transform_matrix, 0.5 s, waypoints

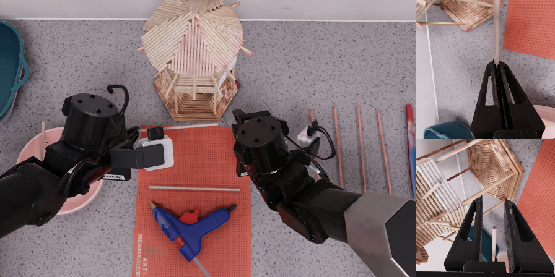R 414 -54 99, 74 26 -62, -64 0 -76, 20. L 395 116 103, 55 -32 -77, -82 -7 -56, 3. Camera 149 7 857, 30 -2 -95, 0 -100 2
right matrix: 0.202 -0.644 0.738 0.414 -0.964 0.000 0.264 -0.054 -0.171 -0.765 -0.621 0.099; gripper: 0.020
left matrix: -0.124 -0.824 0.552 0.395 -0.945 -0.072 -0.319 0.116 0.303 -0.562 -0.770 0.103; gripper: 0.003

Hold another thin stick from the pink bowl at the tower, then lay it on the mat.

right matrix: 0.203 -0.643 0.738 0.414 -0.964 0.001 0.265 -0.055 -0.171 -0.766 -0.620 0.099
left matrix: -0.235 -0.743 0.627 0.423 -0.933 -0.009 -0.360 0.091 0.273 -0.669 -0.691 0.084; gripper: 0.000
